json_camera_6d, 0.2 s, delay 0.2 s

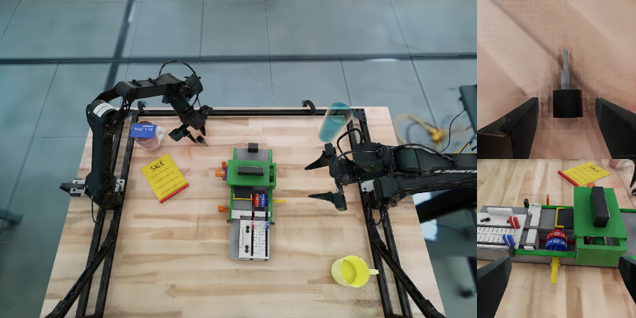R 210 67 786, -85 24 48, -2 -91 42, 81. L -154 -87 1048, 36 69 63, -68 65 -32, 43. Camera 937, -1 -42 -91
{"right": {"position": [0.210, 0.067, 0.786], "rotation": [-0.532, -0.343, -0.774, -0.020, -0.909, 0.417], "gripper": 0.081}, "left": {"position": [-0.154, -0.087, 1.048], "rotation": [0.635, 0.318, -0.704, -0.684, 0.655, -0.321], "gripper": 0.043}}

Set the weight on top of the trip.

{"right": {"position": [0.210, 0.067, 0.786], "rotation": [-0.531, -0.344, -0.774, -0.021, -0.909, 0.417], "gripper": 0.081}, "left": {"position": [-0.151, -0.081, 1.052], "rotation": [0.638, 0.314, -0.703, -0.684, 0.651, -0.329], "gripper": 0.000}}
